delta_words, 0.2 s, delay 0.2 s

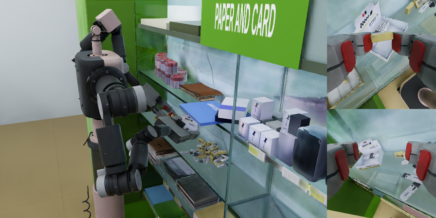R 128 617 1411, 43 32 85, 71 46 -53, 106. L 58 657 1613, 71 70 -4, -25 20 -95, 39. Camera 744, 0 34 94, 100 0 0

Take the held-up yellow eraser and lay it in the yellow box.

R right 0 close 1 L left 24 down 18 away 104 tipnear 7 ccw 22 tipleft 6 close 1
